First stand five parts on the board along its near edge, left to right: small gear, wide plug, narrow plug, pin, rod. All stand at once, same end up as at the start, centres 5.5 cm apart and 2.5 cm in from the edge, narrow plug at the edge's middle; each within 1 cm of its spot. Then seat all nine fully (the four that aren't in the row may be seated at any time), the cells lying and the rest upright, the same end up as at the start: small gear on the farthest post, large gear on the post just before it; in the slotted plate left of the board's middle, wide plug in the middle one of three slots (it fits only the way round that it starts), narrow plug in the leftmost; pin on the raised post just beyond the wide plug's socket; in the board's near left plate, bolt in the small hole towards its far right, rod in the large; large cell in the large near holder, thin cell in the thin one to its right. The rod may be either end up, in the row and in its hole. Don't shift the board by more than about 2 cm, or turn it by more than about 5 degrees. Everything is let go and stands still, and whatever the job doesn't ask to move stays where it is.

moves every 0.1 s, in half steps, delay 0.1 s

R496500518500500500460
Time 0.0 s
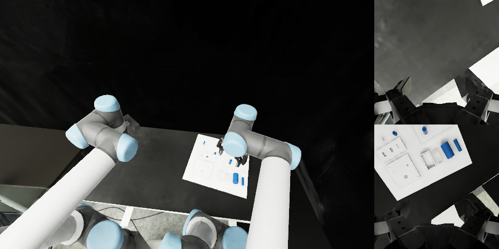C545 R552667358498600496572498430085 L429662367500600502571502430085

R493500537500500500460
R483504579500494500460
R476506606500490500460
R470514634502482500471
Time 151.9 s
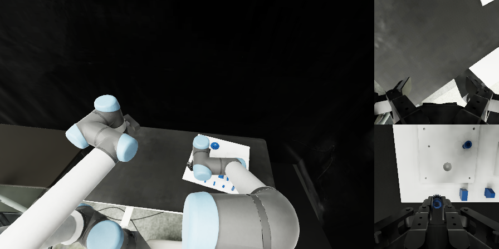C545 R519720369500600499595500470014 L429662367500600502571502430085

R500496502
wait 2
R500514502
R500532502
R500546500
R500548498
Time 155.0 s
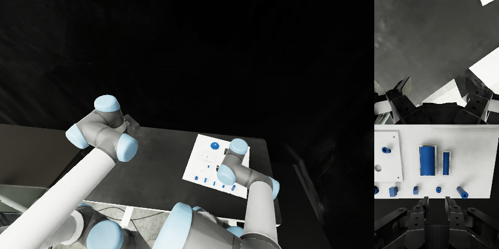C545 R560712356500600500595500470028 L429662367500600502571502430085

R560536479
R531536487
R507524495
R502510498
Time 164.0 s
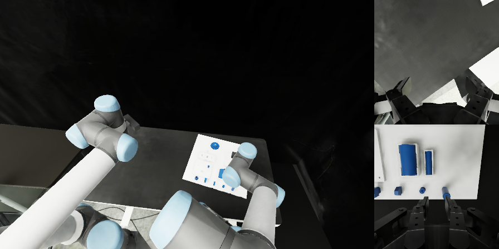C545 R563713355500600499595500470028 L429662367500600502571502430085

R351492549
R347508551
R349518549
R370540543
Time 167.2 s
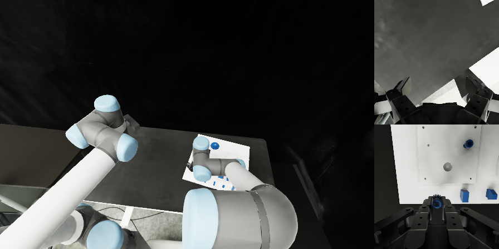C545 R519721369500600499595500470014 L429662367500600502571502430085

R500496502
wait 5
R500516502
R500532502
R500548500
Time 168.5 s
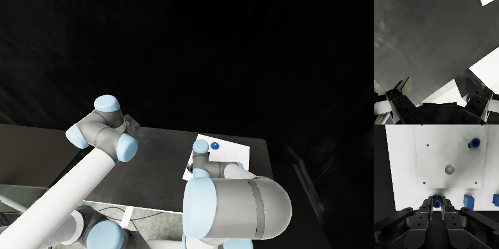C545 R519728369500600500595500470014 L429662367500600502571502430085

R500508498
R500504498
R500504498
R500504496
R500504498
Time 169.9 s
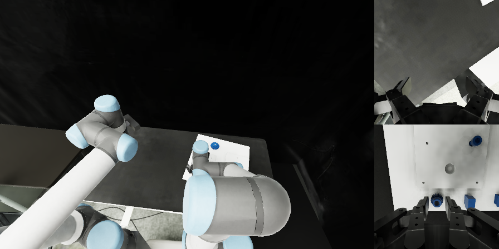C545 R519729369500600499595500470028 L429662367500600502571502430085

R551412487
R593418476
R615438468
R636466460
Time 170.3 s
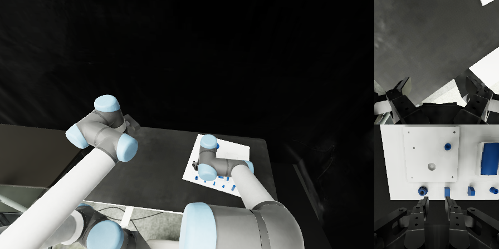C545 R529715365500600499595500470028 L429662367500600502571502430085

R636476458
R638492458
R636498458
R620516463
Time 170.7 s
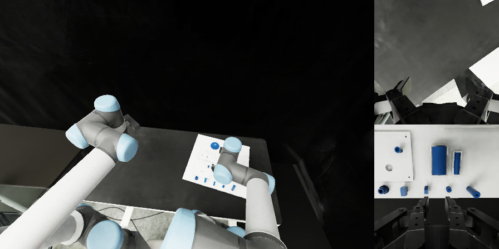C545 R554711358500600500595500470028 L429662367500600502571502430085

R602526465
R560536479
R531536487
R506524497
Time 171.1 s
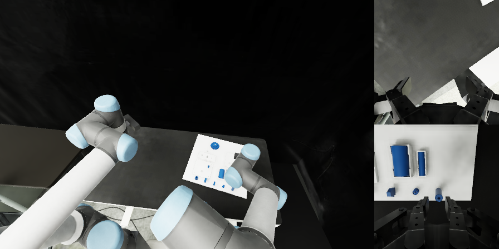C545 R570716353500600500595500470028 L429662367500600502571502430085

R504510496
hold
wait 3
R488484503
R475468508
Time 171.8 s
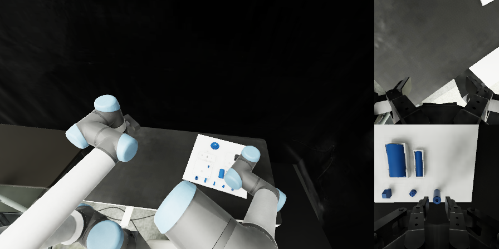C545 R571718353500600500595500470028 L429662367500600502571502430085

R428462524
R390468536
R355484545
R351492547
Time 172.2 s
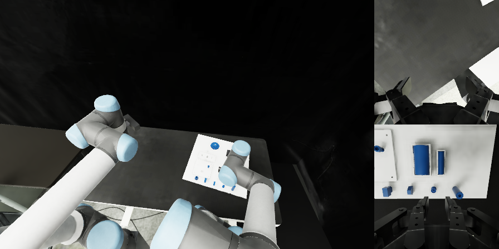C545 R557712357500600500595500470028 L429662367500600502571502430085

R347510549
R349516551
R370542543
R390556536
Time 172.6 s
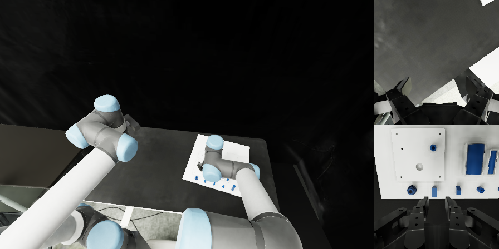C545 R530714365500600499595500470028 L429662367500600502571502430085

R436562520
R469550511
R494528503
R496512502
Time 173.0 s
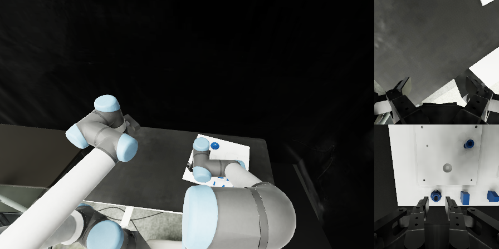C545 R519724369500600500595500470028 L429662367500600502571502430085

hold
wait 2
R500510502
R500522502
R500526500
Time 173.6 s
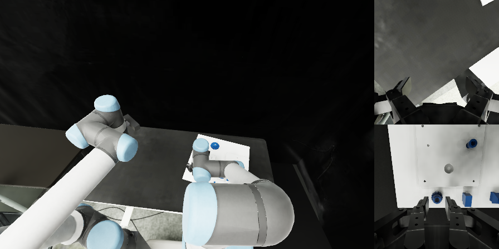C545 R519726369500600500595500470028 L429662367500600502571502430085

R500522498
R500512498
R500506500
hold
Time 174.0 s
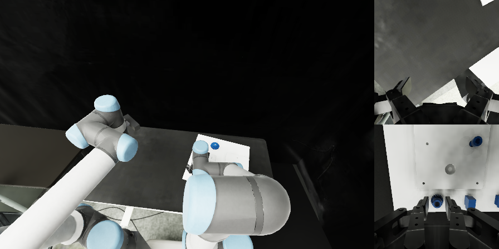C545 R519729369500600500595500470028 L429662367500600502571502430085

hold
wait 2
R500498500500500500473
R500498500500500500473
R500498500500500500475
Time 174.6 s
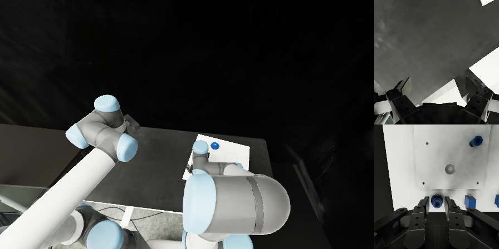C545 R519729369500600500595500470026 L429662367500600502571502430085

R500498500500500500487
R500478502500500500487
R500460502500500500487
R502444502
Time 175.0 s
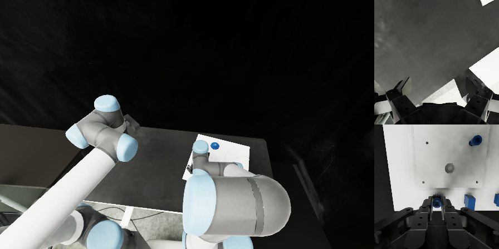C545 R519728369500600499595500470014 L429662367500600502571502430085

R502444502
R500462502
R500480504
R500496502
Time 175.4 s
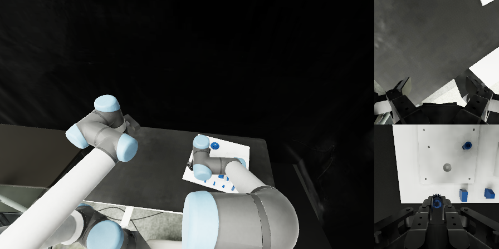C545 R519720369500600499595500470014 L429662367500600502571502430085

R500496502
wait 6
R500516500
R500532498
R500548498
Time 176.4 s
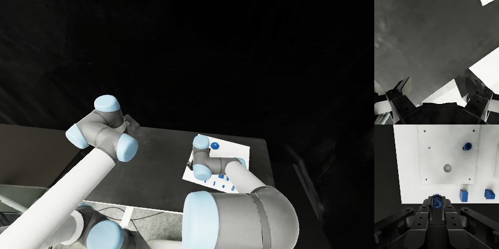C545 R519721369500600500595500470014 L429662367500600502571502430085

R500552496
R500542496
R500528496
R500512496
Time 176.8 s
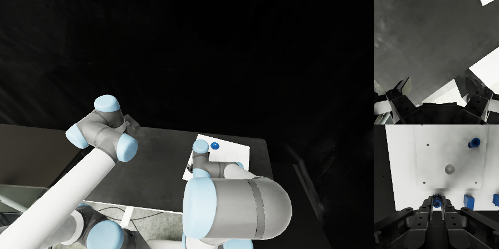C545 R519728369500600500595500470014 L429662367500600502571502430085

R500508496
R500506496
R500506496
R500506496
R500504496
R500504496
R500504498
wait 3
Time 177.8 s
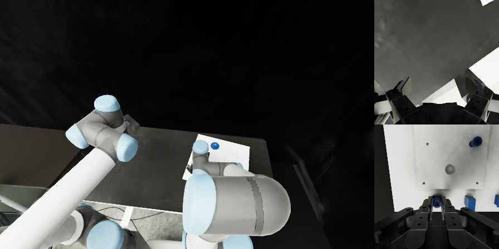C545 R519729369500600500595500470014 L429662367500600502571502430085

hold
R500502498500500500514
R500500498500500500514
R500482498500500500514
R502464498500500500505
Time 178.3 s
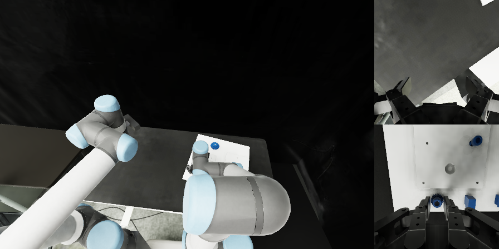C545 R519729369500600500595500470025 L429662367500600502571502430085

R527432492
R553412487
R593418476
R615438470
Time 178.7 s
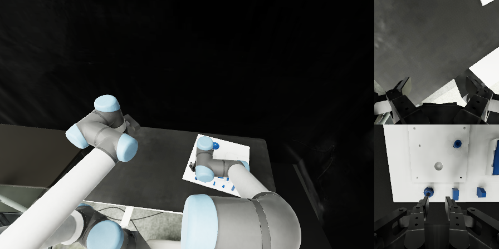C545 R525718366500600499595500470028 L429662367500600502571502430085

R634464462
R638476460
R638492458
R636498458
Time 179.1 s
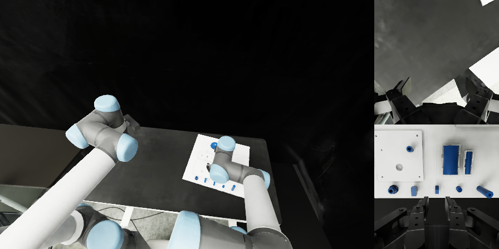C545 R548711360500600500595500470028 L429662367500600502571502430085

R620514463
R601526467
R560536479
R531536489
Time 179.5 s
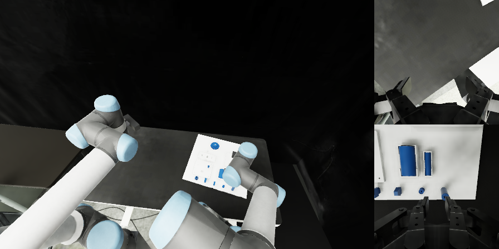C545 R567713354500600500595500470028 L429662367500600502571502430085

R506524497
R504510498
hold
hold
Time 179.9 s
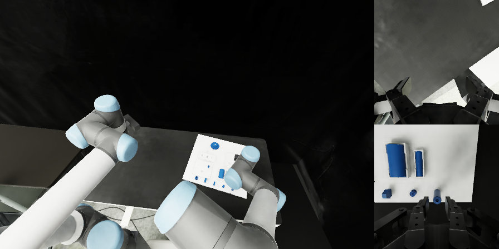C545 R571718353500600500595500470028 L429662367500600502571502430085

R488484503
R475468508
R428462524
R390468536
R357482545
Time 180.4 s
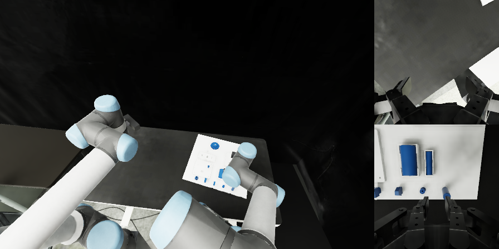C545 R563713355500600500595500470028 L429662367500600502571502430085

R351492547
R349510549
R349518551
R372542543
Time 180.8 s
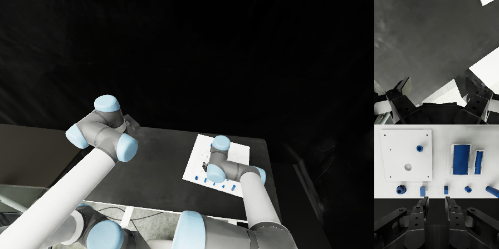C545 R536713363500600500595500470028 L429662367500600502571502430085

R390558536
R438562521
R467550511
R494526503
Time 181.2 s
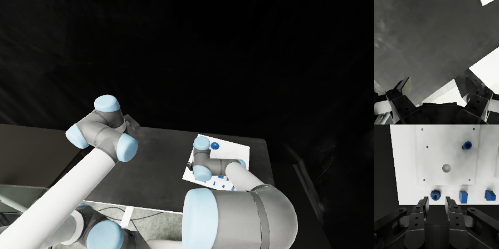C545 R519723369500600500595500470028 L429662367500600502571502430085

R496512502
hold
hold
R500512498
R500522498
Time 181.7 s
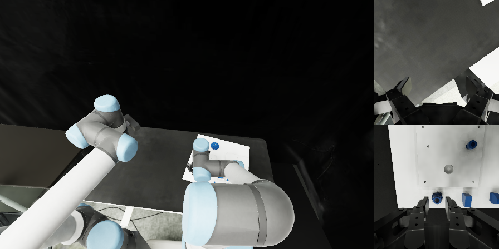C545 R519725369500600500595500470028 L429662367500600502571502430085

R500526498
R500522500
R500512498
R500506498
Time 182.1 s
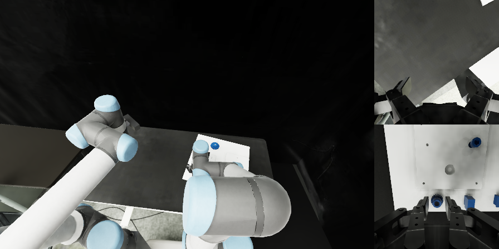C545 R519729369500600500595500470028 L429662367500600502571502430085

hold
hold
hold
R500500500500500500473
R500498500500500500473
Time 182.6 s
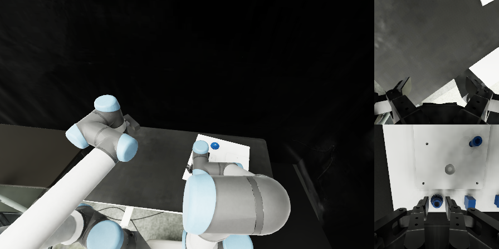C545 R519729369500600500595500470027 L429662367500600502571502430085

R500498500500500500475
R500498500500500500487
R500480500500500500487
R500460502500500500487
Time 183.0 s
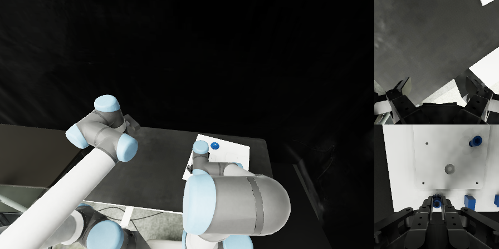C545 R519729369500600500595500470014 L429662367500600502571502430085

R500444502
R500444504
R500462502
R500482504
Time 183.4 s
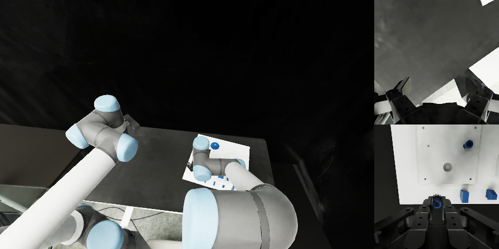C545 R519721369500600499595500470014 L429662367500600502571502430085

R500496502
R500496502
R500496502
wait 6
R500516500
R500532500
R498548498
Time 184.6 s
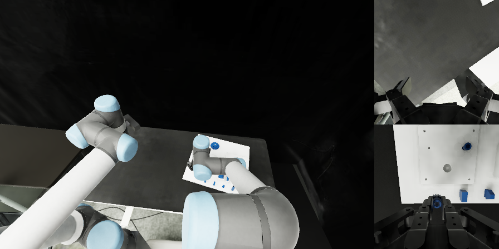C545 R519720369500600500595500470014 L429662367500600502571502430085

R498552498
R500542496
R500528496
R500512496
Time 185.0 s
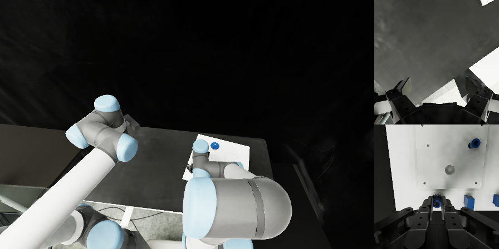C545 R519728369500600500595500470014 L429662367500600502571502430085

R500508496
R500506496
R500506496
R500504496
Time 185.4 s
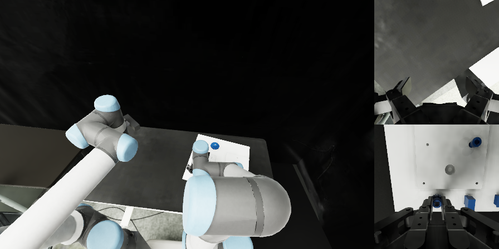C545 R519729369500600500595500470014 L429662367500600502571502430085

R500504496
R500504498
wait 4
R500500498500500500514
R500500498500500500514
R500482498500500500514
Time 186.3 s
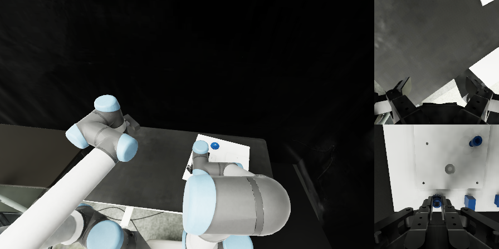C545 R519729369500600500595500470018 L429662367500600502571502430085

R502464500500500500505
R527432492
R551414487
R593420474
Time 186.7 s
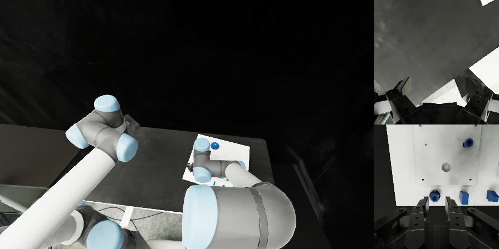C545 R519724368500600499595500470028 L429662367500600502571502430085

R615438468
R634464462
R636476460
R638492458
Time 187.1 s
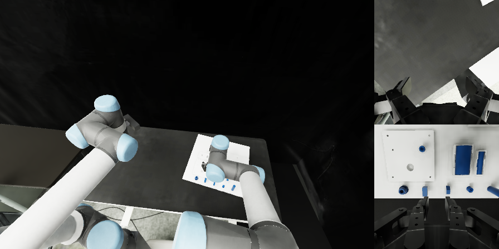C545 R542712362500600500595500470028 L429662367500600502571502430085

R638500456
R618516460
R601528467
R560536479
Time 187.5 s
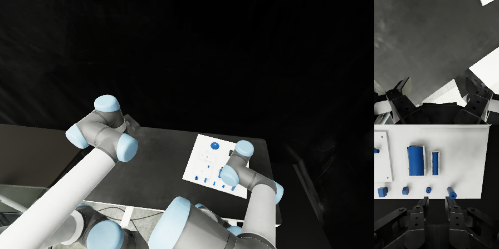C545 R565713355500600500595500470028 L429662367500600502571502430085

R531536489
R504524496
R502510498
hold
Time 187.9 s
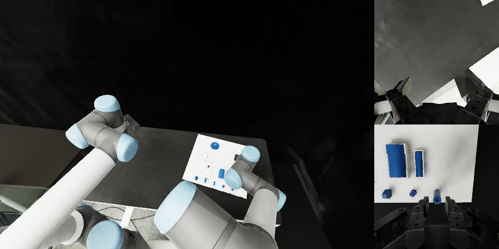C545 R571718353500600500595500470028 L429662367500600502571502430085

hold
R488484503
R475468506
R428462522
R390468536
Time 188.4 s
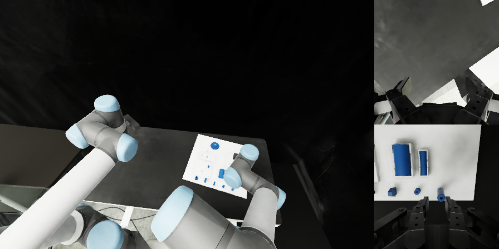C545 R568715354500600500595500470028 L429662367500600502571502430085

R355484547
R351494549
R347510547
R349518549
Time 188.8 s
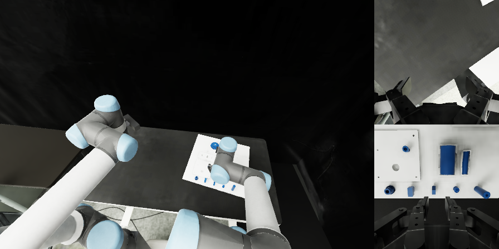C545 R543712361500600500595500470028 L429662367500600502571502430085

R370540541
R390558536
R438562521
R469552511
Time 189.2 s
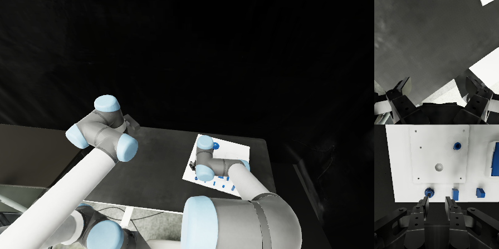C545 R521720368500600500595500470028 L429662367500600502571502430085

R496528504
R496512500
hold
hold
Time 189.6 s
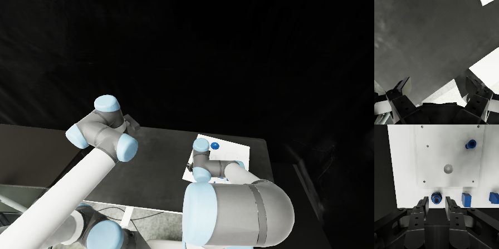C545 R519725369500600500595500470028 L429662367500600502571502430085

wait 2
R500510500
R500522500
R500526500
R500522498
R500512498
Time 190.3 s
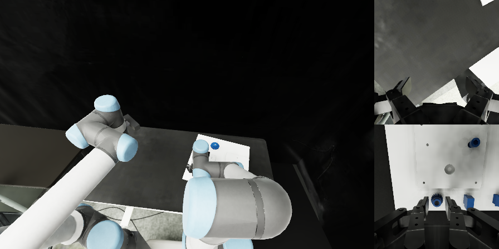C545 R519728369500600500595500470028 L429662367500600502571502430085

R500508498
hold
hold
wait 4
R500498500500500500473
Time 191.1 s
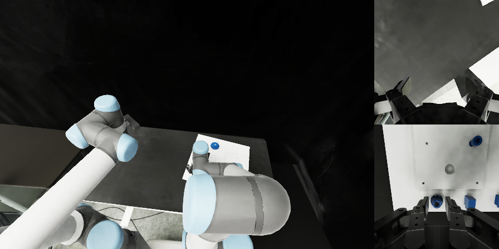C545 R519729369500600500595500470028 L429662367500600502571502430085

R500498500500500500473
R500498500500500500475
R500498502500500500487
R500478502500500500487
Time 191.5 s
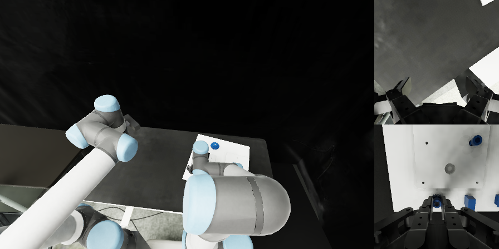C545 R519729369500600500595500470014 L429662367500600502571502430085

R500460502500500500487
R500444502
R500442502
R500460504
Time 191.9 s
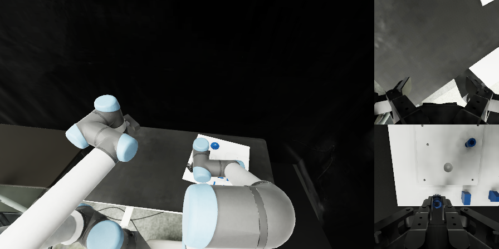C545 R519723368500600499595500470014 L429662367500600502571502430085

R500480504
R500496504
R500496504
R500496504
R500496504
hold
